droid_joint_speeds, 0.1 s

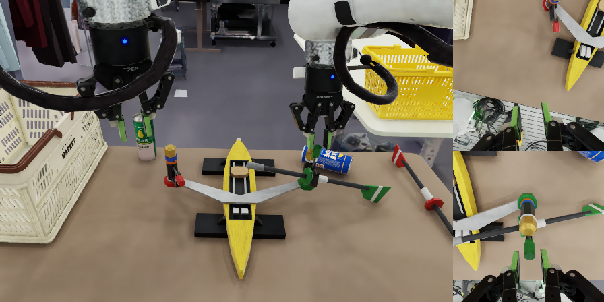R joints 9 15 11 -93 0 96 16, 547 -204 181, -22 -2 -98, 10 -100 0, 32. L joints -31 -19 -4 -116 -1 98 -57, 372 142 308, 0 0 -100, 40 -92 0, 31. Camera -93 -8 585, 83 1 -56, 2 -100 2

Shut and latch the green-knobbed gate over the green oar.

[0.00, 0.00, 0.00, -0.05, 0.00, 0.05, 0.01, 0.64, 0.00, 0.00, 0.00, 0.00, 0.00, 0.00, 0.00, 0.65]
